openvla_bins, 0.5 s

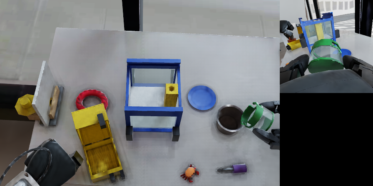R 267 58 756, -93 -26 26, 37 -72 59, 57, tips -19 51 130, -21 118 124, -50 42 51. L -182 164 751, -25 5 97, 87 -42 24, 25, tips -6 59 121, -2 94 123, 41 35 57. Camera 773, -1 -49 -87

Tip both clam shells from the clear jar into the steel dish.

123 125 129 108 164 109 97 128 128 128 128 128 128 128 128 128 127 126 138 130 127 128 128 129 124 129 129 131 129 128 128 128
